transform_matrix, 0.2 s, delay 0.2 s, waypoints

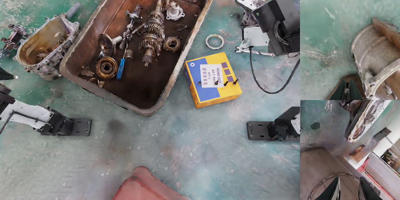R 284 -348 218, 70 -44 -57, 70 24 67, 22. L 153 569 148, 29 -21 -94, 96 14 26, 5. Camera -114 6 705, 31 8 -95, 3 -100 -8
right matrix: 0.156 0.699 0.698 0.284 0.867 0.242 -0.436 -0.348 -0.474 0.673 -0.568 0.218; gripper: 0.022
left matrix: -0.075 0.955 0.286 0.153 0.968 0.139 -0.209 0.569 -0.239 0.261 -0.935 0.148; gripper: 0.005

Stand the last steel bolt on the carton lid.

right matrix: 0.155 0.699 0.698 0.284 0.867 0.242 -0.435 -0.348 -0.473 0.672 -0.569 0.219
left matrix: 0.074 0.927 0.368 0.155 0.988 -0.018 -0.152 0.521 -0.134 0.375 -0.917 0.179; gripper: 0.000
